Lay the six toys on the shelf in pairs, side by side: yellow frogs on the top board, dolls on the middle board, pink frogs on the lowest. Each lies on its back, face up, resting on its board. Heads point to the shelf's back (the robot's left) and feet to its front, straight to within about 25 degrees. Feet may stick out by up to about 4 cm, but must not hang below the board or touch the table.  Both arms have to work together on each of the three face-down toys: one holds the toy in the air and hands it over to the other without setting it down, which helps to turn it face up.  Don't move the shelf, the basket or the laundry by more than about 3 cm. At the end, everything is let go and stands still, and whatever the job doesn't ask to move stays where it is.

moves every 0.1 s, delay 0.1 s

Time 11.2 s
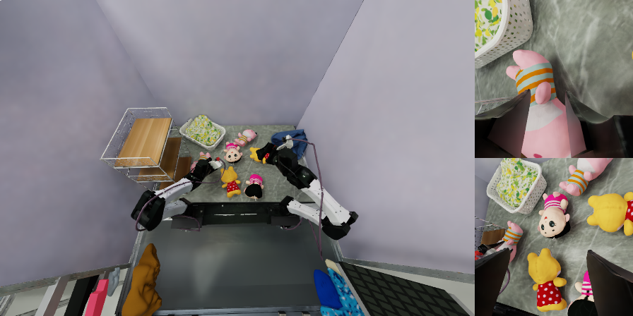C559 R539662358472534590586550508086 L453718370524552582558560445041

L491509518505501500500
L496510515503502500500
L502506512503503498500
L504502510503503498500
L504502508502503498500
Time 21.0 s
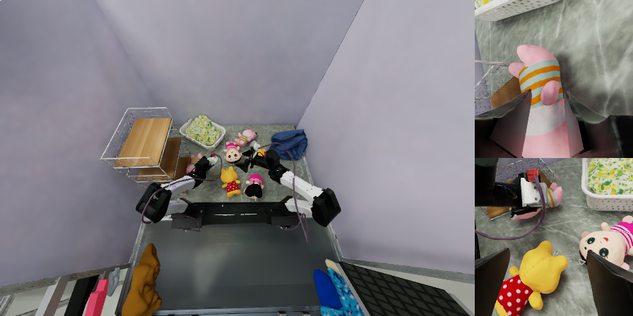C559 R504681359409511541542510590086 L440721374493551586570564468039

L499503508501504500500
L498504506501503501500
L496506504500503501500
L496507503499502501500
L496505504
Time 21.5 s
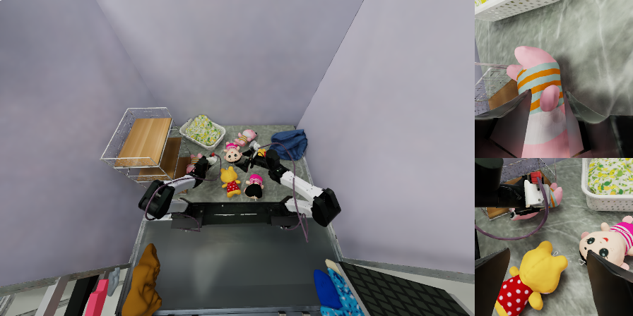C559 R504681359409511541542510590086 L439724375493550586570564468039

L498502504
L499500503500503501500
L500499503500503501500
L500499503500503501500
L500499503500503501500
L500499503500503501500
L500499503
L500499503
L500499503
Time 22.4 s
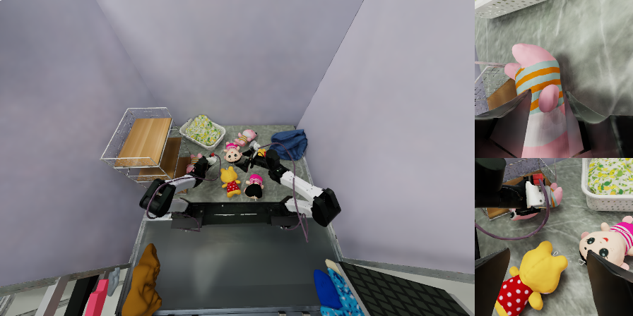C559 R504681359409511541542510590086 L438725375492551586570564468039

L500499502
L501499502
L501499501
hold
hold
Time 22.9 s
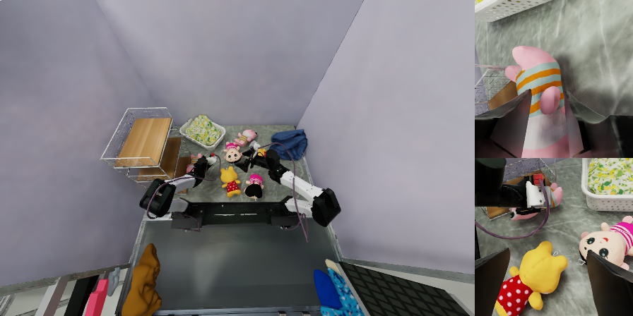C559 R504681359409511541542510590086 L438725376494551586569564466039

hold
R496500497504496500500 L500499500501500499460
R492500495508491499500 L500499500501500499460
R488504492512486499500 L500499500501500499474
R486508489515481498500 L499500500500500500484
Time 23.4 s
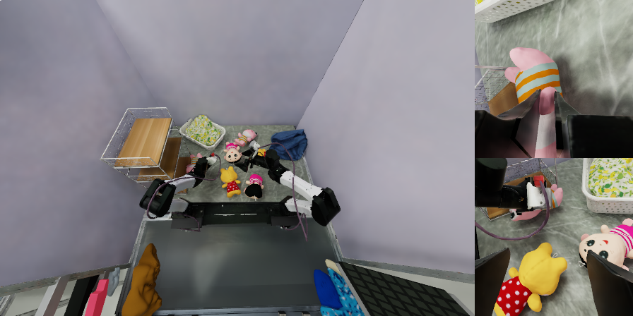C559 R503681359408510539540508591086 L438725376494551586569564466016

R484513488517478497500 L499500500500500500485
R484518486519476497500 L499500500500500500485
R483522484519475497500 L498496496498500501490
R484523482520474498500 L497493493496500502490
R485524480520474499500 L498482493496500502490
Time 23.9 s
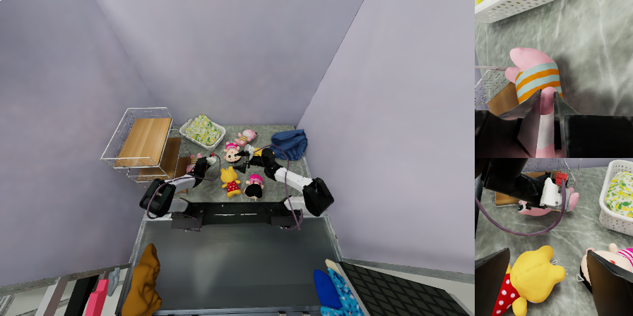C559 R497686357402508519518492598086 L438725376495551586569564466015

R486525479521474500500 L500472495497501501490
R486527479520474501500 L510463498499507500490
R485528478520474501500 L518459499500512499490
R482528477519474502500 L526461493500519500490
R479525477518474503500 L530463489499524500490
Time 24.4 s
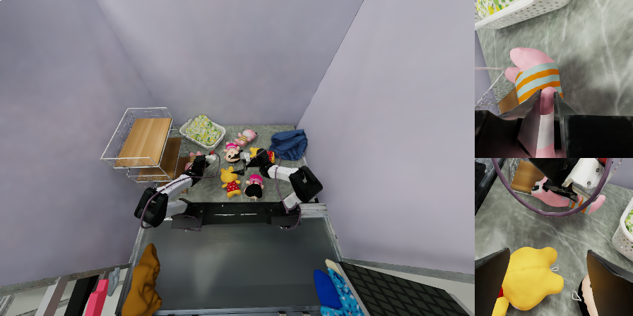C559 R492697354400508494492473596086 L439715375499552585567564462014

R475520477517476504500 L533463483499527501490
R472517475516477505500 L534460480499529501490
R473516474514480505500 L533460476500530502490
R475516475512482504500 L532461472500530502490
R480515477508485503500 L530465466500530503490
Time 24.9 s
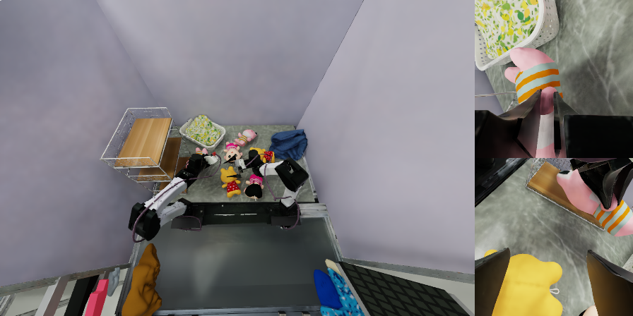C559 R482706350404507473473457586086 L449701370524551583553564445014

R483513478506487502500 L529468462500530503490
R490510481503490501500 L522478470499523503490
R495507484502493500500 L520481467498522502490
R499505487501494500500 L520483463498523502490
R500504488500495499500 L518484466498520502490
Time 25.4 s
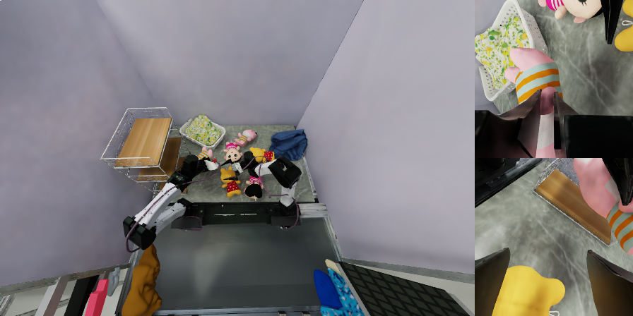C559 R477709347406506465467451580086 L456693360545551573534566433014

R500504488500495499500 L517481461499521500490
R500505488499495499500 L515481457499522500490
R500505488499495498500 L513485460498520500490
R500505488499495498500 L513485455499521499490
R500506488499496498500 L513487451498522498490
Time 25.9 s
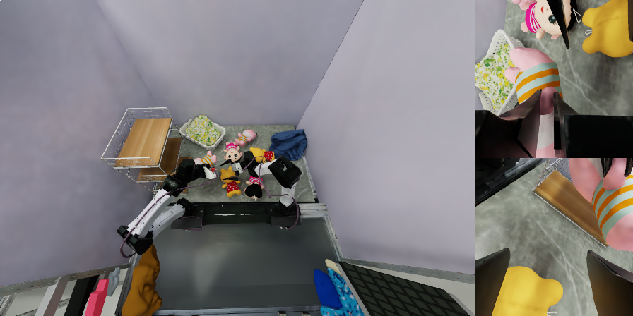C559 R477708347407506465467449579086 L461688348560552561518565427014

R501507487498496498500 L511490455498520498490
R501507487497496497500 L511491454498521497490
R501508487497496497500 L511494457498520497490
R501508487497496498500 L512496461498519498490
R501508487497496498500 L512499465497519498490
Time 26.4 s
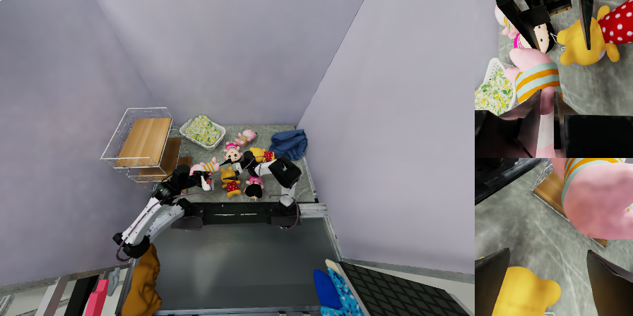C559 R477708347407506465467448579086 L464685334573550547505565424014

R501508487497496498500 L511501471497517499490
R501509486497496497500 L511502474497516499490
R501510486496496496500 L508501479498512499490
R501510486496496496500 L509502482497511499490
R501510486496496496500 L508504485497510500490
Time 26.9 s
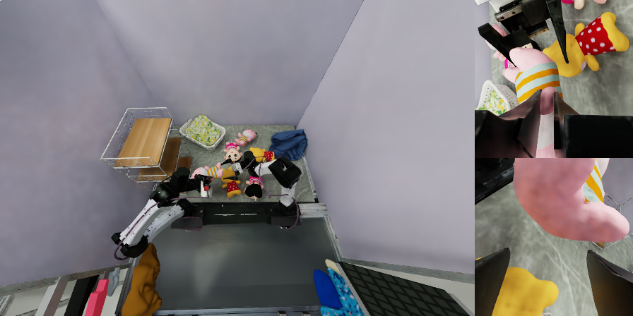C559 R476707347407505465468447578086 L468686327580549535494564423014

R502510486496496496500 L509506486496511501490
R502510486496496496500 L509507487496510501490
R502510486496496496500 L509509490494509502490
R502510486496496496500 L508510491494508502490
R501510486496496496500 L507509492494507502490
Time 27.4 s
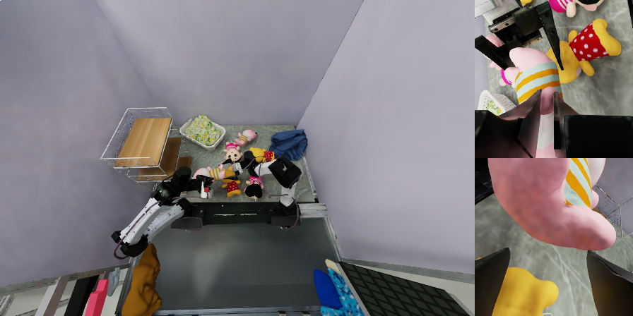C559 R476707347407505465467447578086 L470687325582550528488562423014

R502509487496496497500 L505507492496506502490
R502507490497497497500 L503504492497505501490
R503506492498497498500 L502502492497504500490
R503506493498498498500 L502502492497504500490
R502505493499498499500 L502502492497504500490
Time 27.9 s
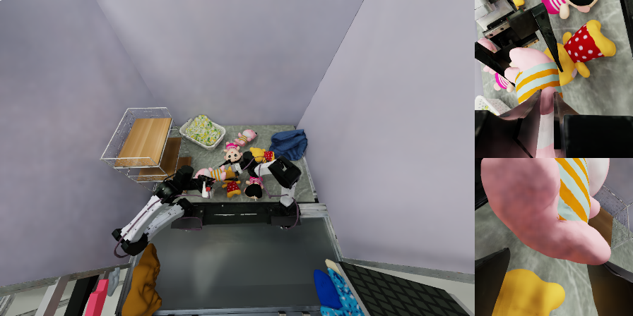C559 R476708346407506463465449579086 L471688325582552525485560422014

R502505494 L502502492498504500490
R502505494 L502502492498503500490
R502505493 L501502493498503500490
R502505494 L501502493497503500490
R502505494 L501502493497503500490
R502505494 L501502493497503500490
R502505494 L501502493498503500490
R502505494 L501502493498503500490
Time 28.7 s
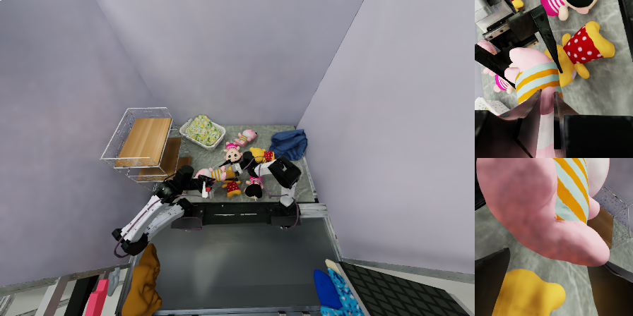C559 R476708345407506463465449579086 L471688325582552524484560422014

R502505494 L501502493497503500490
R502505495 L501502493497503500490
R502504495 L501502493498502500490
R501502497 L501502494
R501501498 L501502495
R501501498 L500502496
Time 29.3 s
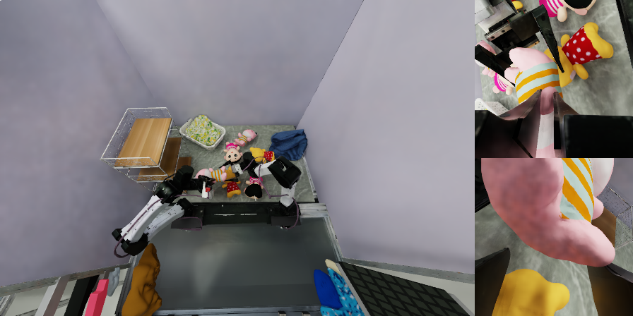C559 R477710344408507462464450579086 L471688324582552523484560422014

R501501498 L500502496
R501501498 L500502496
R501501498 L500502495
L500502495
L500502496
L500502496
L500502496
R499498497498498498500 L500498498
R498497494497497496500 L500494500500500499490
R497493492497496496500 L500493500
R495486493499496497500 L501492500
R491473494 L501492500
R489465494503498501500 L501492500
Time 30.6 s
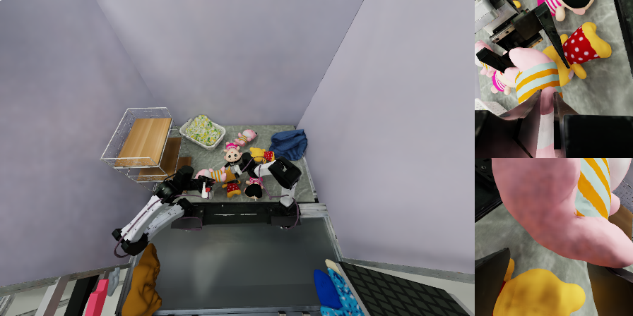C559 R477713341409511459458458581086 L471689324582553522483559421014

R489466495504499503500 L501492500
R487463493505498505500 L501492500
R485461491507497507500 L501493500
R484460488507496507500 L501494501
R484457487507496508500 L502494501
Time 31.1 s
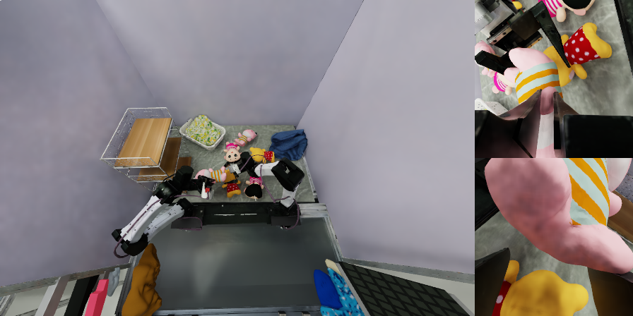C559 R477711341409514461458462583086 L471688324582552522483560421014

R484456486507495509500 L502495501
R484455484508493510500 L502496502
R483454483508492511500 L502497503
R483452481509491512500 L502497503
R483451481509491512500 L501497504
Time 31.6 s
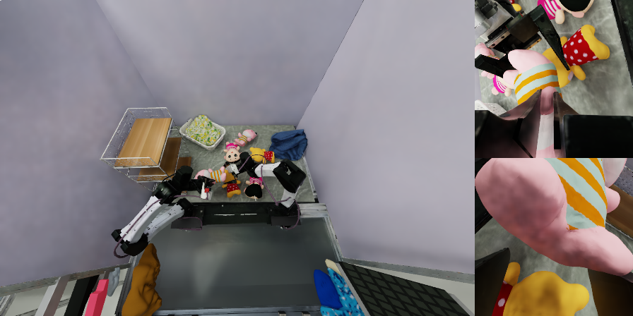C559 R476710340408517464460464584086 L471688323583552521483559421014

R484451481509490513500 L501497505
R485452482509490513500 L501497506
R485452482509489514500 L501497506
R485453482509489514500 L500497507502497500490
R485453482510489514500 L500497507502497500490
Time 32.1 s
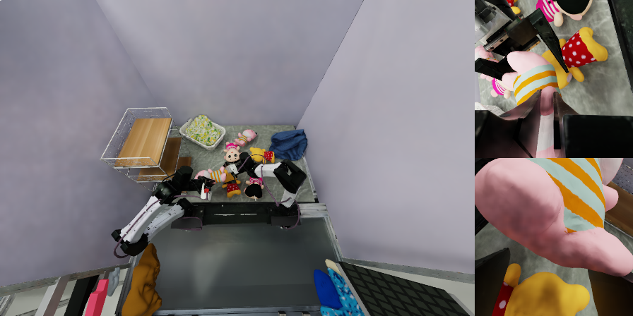C559 R476710340408518465461465585086 L471687322583552520482559421014

R485453482510489514500 L500497507502497500490
R485453483510489514500 L500497507502497500490
R485453483510489514500 L500497508502497500490
R486461492510486514500 L500498508502497500490
R486467499511484514500 L500498508502497500490
R486472504511482514500 L500498507502497501490
R489475501510483513500 L500499507502497501490
R494480501508484511500 L500499506
R498484502507487510500 L500499505
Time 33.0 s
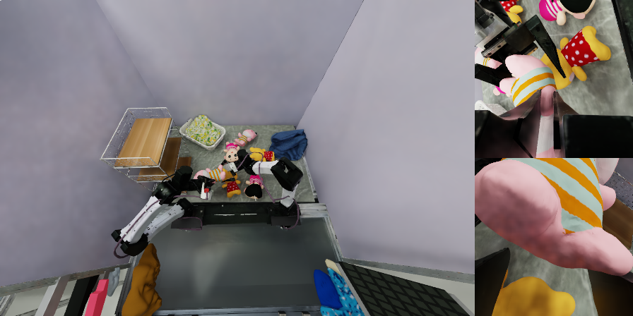C559 R473709342410515458456460580086 L471687323583551522483560422014

R498486504506487510500 L500499505
R498489505505489509500 L500500504
R499490506504491507500 L500500504
R499490506503494505500 L501500504
R500491507502495505500 L501500503
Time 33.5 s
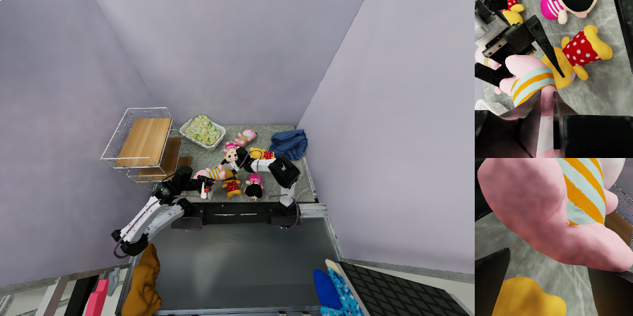C559 R473708343414512450451454574086 L471687323583551522484560422014

R500493509502495504500 L501500503
R500495510501495505500 L501500503
R499495509501496504500 L501500503
R500495507501497503500 L501499502
R499492508502499503500 L501499502
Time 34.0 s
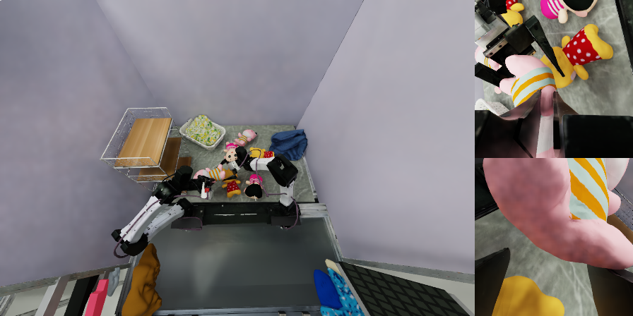C559 R473709344416510446448453572086 L471687324583552523484560422014

R499491508 L501499502
R499492508 L501499502
R499492508 L501499502
R499492508 L501499502
R499492508 L501499502
R499492508 L501499502
R499492507
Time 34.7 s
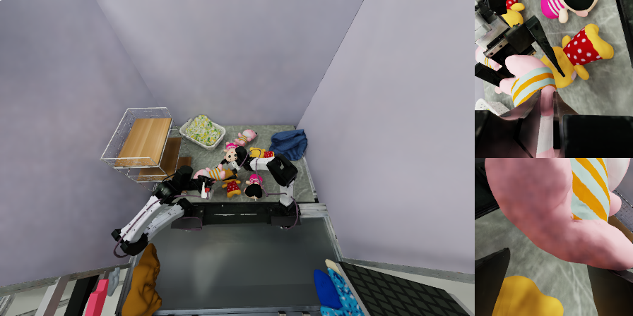C559 R473709344417510446448452571086 L471687324583551523484561422014

R499495505
R500497502
L499501499
L499501499
L499501499
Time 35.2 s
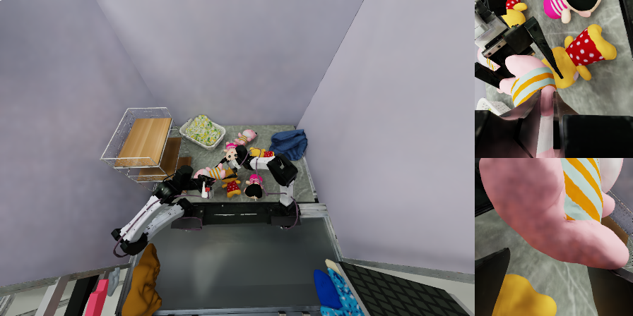C559 R473707346416509446449451570086 L472686325583551524485561422014

L499501499
L499501499
L499501499
L499501499
L499501499
hold
L499501498
L499501498
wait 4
R498498503
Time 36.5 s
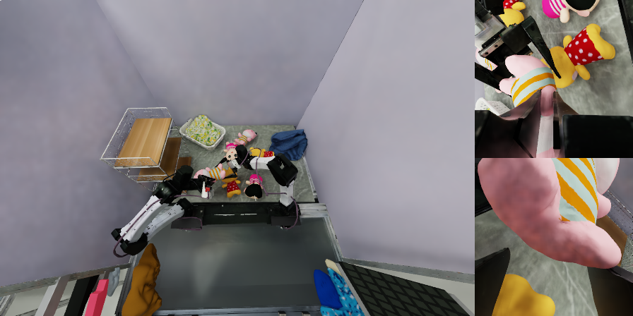C559 R473707346416509446449450570086 L471687324582552524485561422014

R495496506
R494494507
R494495505
R497498500
R498499496499500497500 L501498500
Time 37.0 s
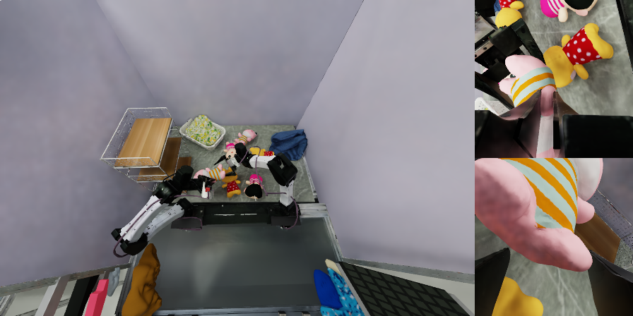C559 R471704348417508445450448569086 L471687324582552523484560421014

R498497490 L501498500
R498493486501500498500 L500498501
R499488482503500499500 L500498501
R498483478504500499500 L500498501
R499482476505500499500 L501498500
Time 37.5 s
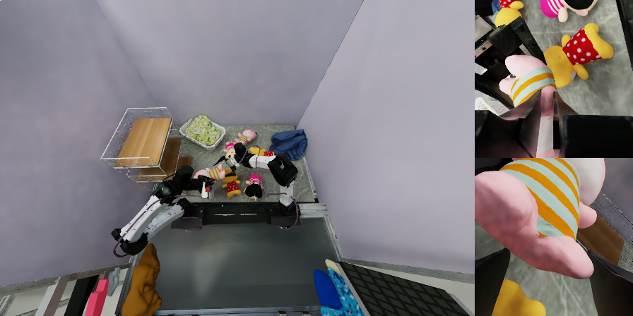C559 R471702345418509444448449569086 L471687324582552523484560421014

R500485478504501498500 L501498500
R500489480503502497500
R499487479504501498500
R499488483504501499500
R500490489504501500500
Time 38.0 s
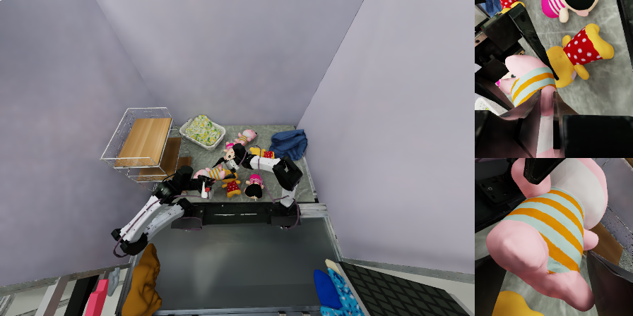C559 R470698339419512443446448566086 L471687324582552524485560422014

R500493493503501500500
R500495495
R500496496
R500496496
R500496496
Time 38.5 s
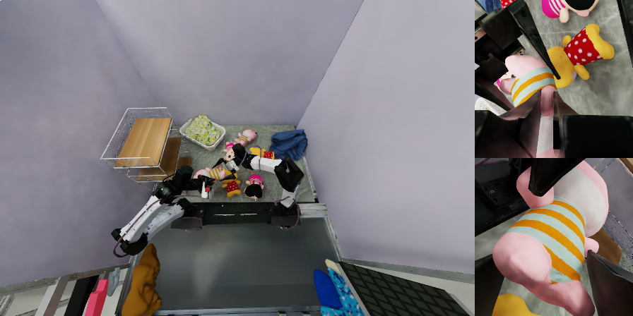C559 R471696338419512443446447565086 L471687324582552524485560422014

R499496496
R499496496
R499496496
R499496496
R500496496
R500497497
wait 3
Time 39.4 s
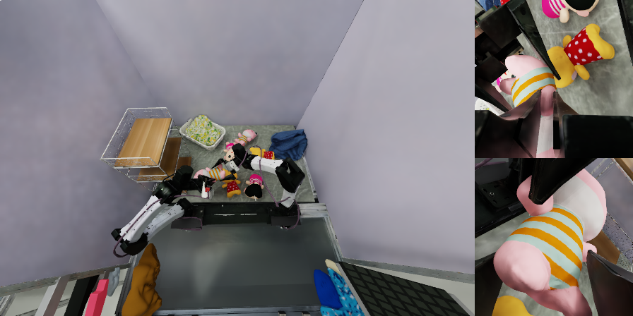C559 R470695337419513443446446565086 L471687324582552524485560422014

hold
hold
hold
hold
hold
hold
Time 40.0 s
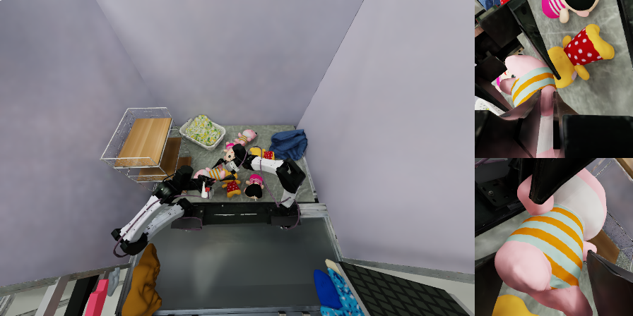C559 R470695337418514444447446565086 L471687324582551523485560422014

hold
hold
hold
R500500500500500501460
R500500500500500501460
R499499501500500501460
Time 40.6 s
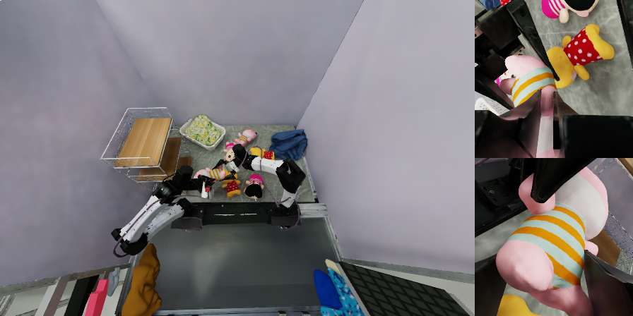C559 R471696337418514444446446565076 L471687324582552523484560422014

R499499501500500500460
R499499501500500500460 L500499500500500500522
R499499501500500500460 L500499500500500500522
L500499500500500500520
hold
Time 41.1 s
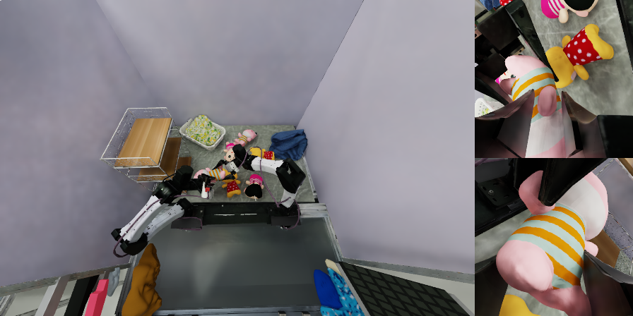C559 R471696337418514444447446565074 L471687324582552523484560422034

hold
hold
R500498501
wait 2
L494496493498501501500
R500498501 L488493485496501502500
R499498501 L489479488500498498500
R499498501 L492469492503494493500
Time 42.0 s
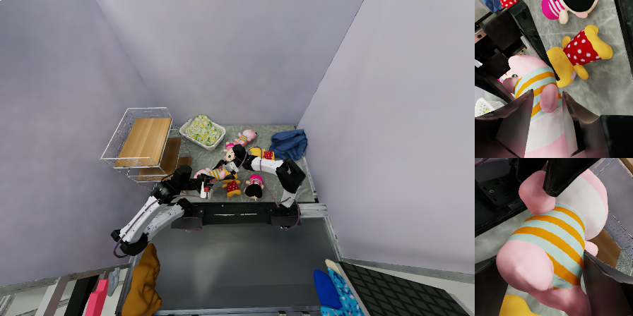C559 R471696337418514444446447565074 L470684323583551523484560422034

R499497501 L495472497504493492500
R494497505500502502490 L499470499505491487500
R489496509499504502490 L503468503507490484500
R482497514499507503490 L507462506509489479500
R477502516497509502490 L508460511510488476500
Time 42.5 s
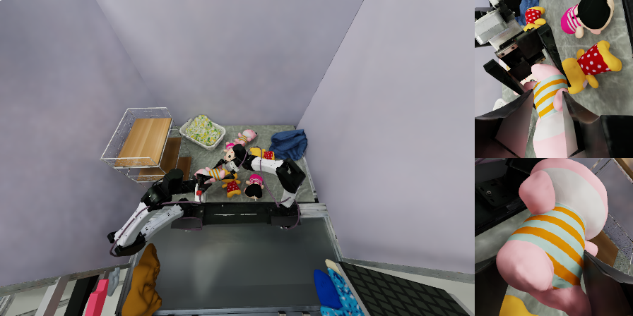C559 R470695338417513446448446566074 L470672319589537528495568427034

R470509518495511502490 L509463518508485475513
R466512520494512502490 L510464523507484474513
R463513522494513502490 L511461524507484473521
R461512523494513503490 L510459526507483471513
R463507521495511504490 L508458525506483470521
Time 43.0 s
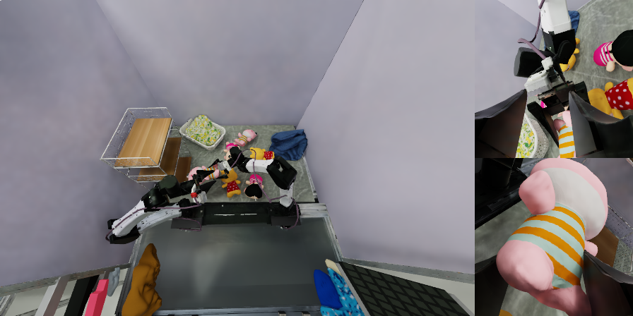C559 R460701342412511453455451575074 L476659320593509536518574436054

R466505518496509504490 L507458524506483470513
R477501513498506504490 L505459523505483470521
R485496509500505504490 L505462521504483471513
R492493507501503503490 L503466519503484472512
R494493506501503503490 L500469516503484473500
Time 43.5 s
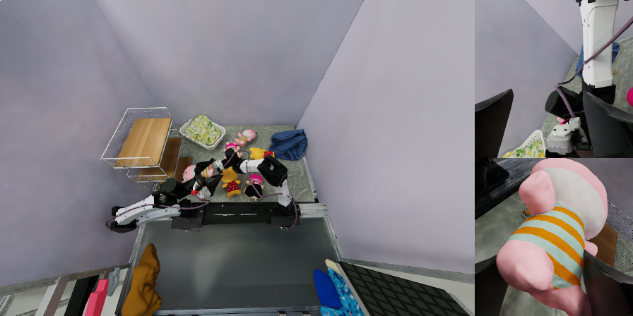C559 R452705346409508459460455580074 L481646325587478545546570445082

R494494505501502503490 L495476514502486478500
R495495504501502503490 L493479512502487480500
R495495504501502503490 L492482510501488482500
R495495504501502503490 L493487508501490486500
R495495504501502502490 L495492506500491488500
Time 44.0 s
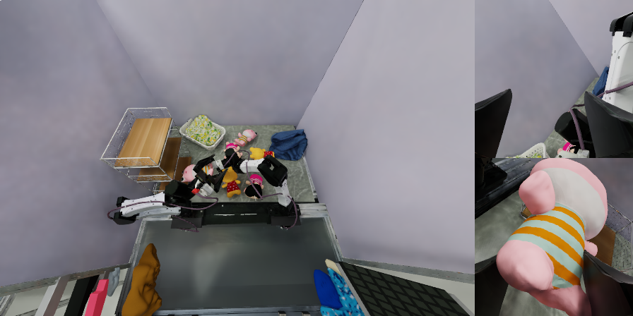C559 R451705346409508460461454580074 L484638327575458552566559453085

R495496504501502502490 L494495506500491489500
R495496504501502502490 L494498505499492491500
R495496504501502502490 L495500505499493492500
R495496504501502502490 L495501505499493493500
R495496504501502502490 L497504504499494494500
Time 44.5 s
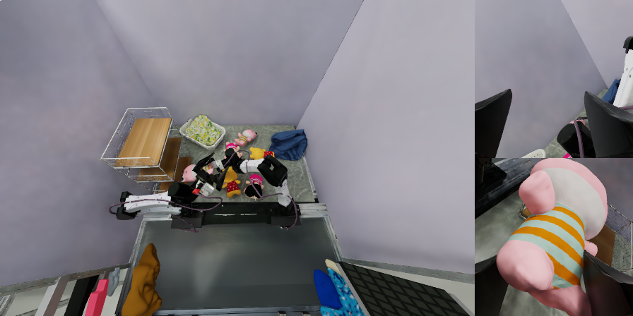C559 R451704346409508460461454580074 L484633328567449555574552458085

R496496503 L500507503499495496500
R497497503 L499509503498495498500
R498500502 L497509504498496499500
R499500501 L495509504498496500500
R499501501 L496511504498496501500
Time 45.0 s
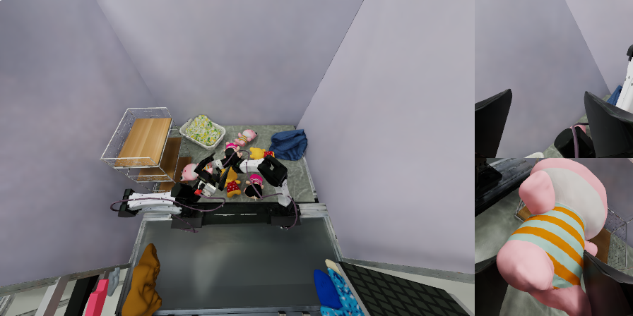C559 R450703347408507461463453580074 L486632328563446555577549459085

R499501501 L496511504498496501500
L496511504498497501500
L497512504498497502500
L498513504497497502500
L498513504497497502500
L498513504497497502500
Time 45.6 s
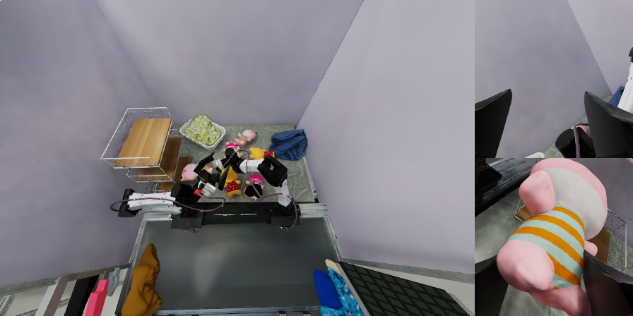C559 R450703347408507461463453580074 L485632328563445556578548460085

L498512503498497502500
L498512503498498502500
L498511503498498502500
L498509502
L498508502
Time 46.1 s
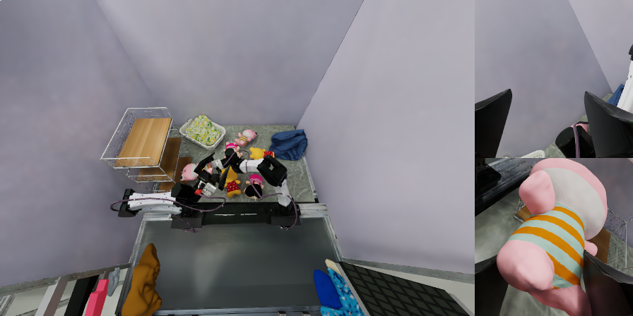C559 R450703347408507461463453580074 L485633328562446557578549461085

L499509502
L499509502
L499509502
L499509502
L499509502
L499507502
L499504501
L499502500
L500502500
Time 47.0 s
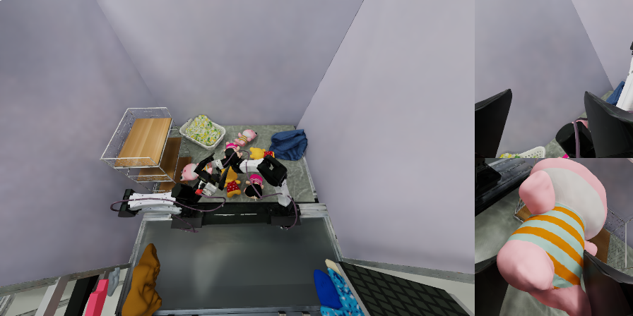C559 R450703347408507461463453580074 L484635329562447558578549461085

L501502500
L501502500
L501502500
R490504504498502499490 L501502500
R480508508497504498490 L501502500
R467513509496505497490 L501502500
R461518508495506496490 L501502500
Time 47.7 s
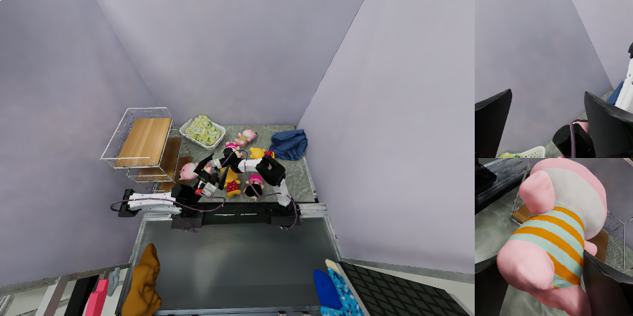C559 R446703348408506462464453581074 L484635329562447558578549461085

R466518506495506495490 L501502500
R466520504495506495490 L501502500
R466520503494507495490 L501502500
R461520503494507495490
R472518502495505495490
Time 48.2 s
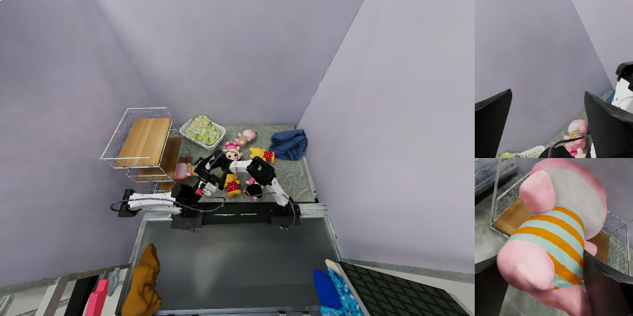C559 R431709350406506467468456584074 L484635329562448558578549461085

R472518498495505495490
R470518498495505495490
R463517497495506496490
R462524489495505496490
R468529485495504495490
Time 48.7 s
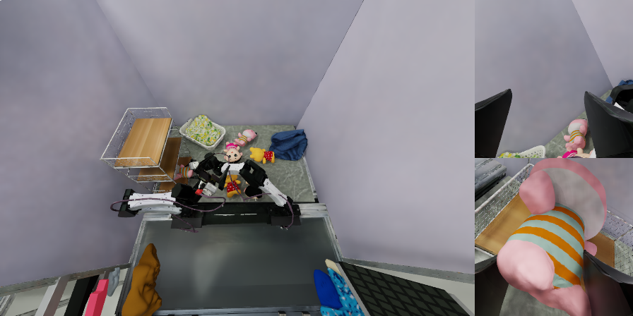C559 R417714348404507471471459587074 L484635329562448558578549461085

R476528488496503495490
R482524491497503496490
R487518496498503497490
R490514497499502498490
R491512496
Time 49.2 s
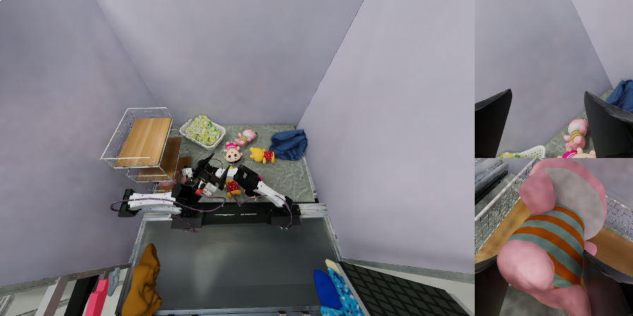C559 R407723342404509473471463588074 L485635329562448558578549461085

R494509497
R496509497
R498509498
R498509498
R498510498
